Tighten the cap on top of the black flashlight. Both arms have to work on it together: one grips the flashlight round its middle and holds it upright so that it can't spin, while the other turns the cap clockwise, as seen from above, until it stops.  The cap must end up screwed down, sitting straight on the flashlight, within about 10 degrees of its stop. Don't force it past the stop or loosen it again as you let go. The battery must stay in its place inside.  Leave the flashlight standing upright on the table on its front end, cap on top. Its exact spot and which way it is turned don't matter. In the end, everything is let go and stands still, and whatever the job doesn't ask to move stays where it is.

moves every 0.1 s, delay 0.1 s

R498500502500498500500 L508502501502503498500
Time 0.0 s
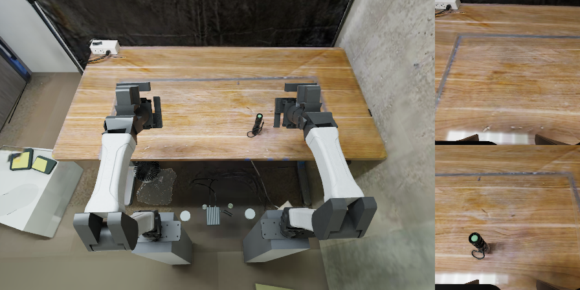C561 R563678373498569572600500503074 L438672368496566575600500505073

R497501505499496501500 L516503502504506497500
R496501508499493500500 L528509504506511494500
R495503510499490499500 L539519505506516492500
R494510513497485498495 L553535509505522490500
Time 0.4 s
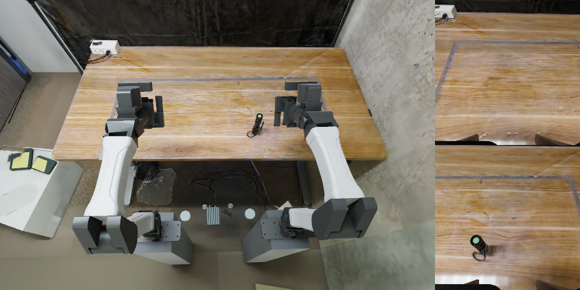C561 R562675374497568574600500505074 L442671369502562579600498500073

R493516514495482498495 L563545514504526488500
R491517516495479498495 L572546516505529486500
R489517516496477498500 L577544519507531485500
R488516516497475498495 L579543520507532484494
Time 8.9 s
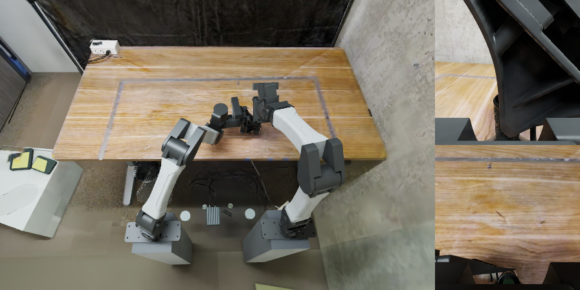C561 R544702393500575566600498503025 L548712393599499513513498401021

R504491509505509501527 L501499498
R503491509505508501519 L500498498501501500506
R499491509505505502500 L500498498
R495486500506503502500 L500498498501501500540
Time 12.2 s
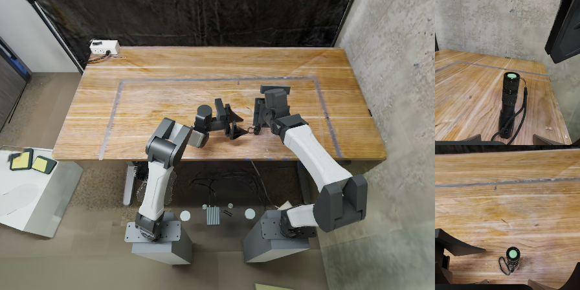C561 R544685381497563578600504500052 L531711390598505521521491403067

R501492502503502501500 L498495502
R500493501 L497497502
R500493500 L498497502
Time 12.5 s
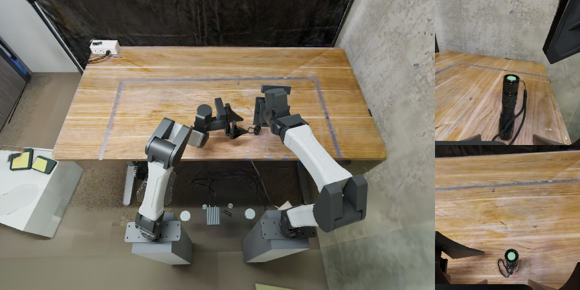C561 R544684382498562579600504499052 L531710390598504521521491403067

done
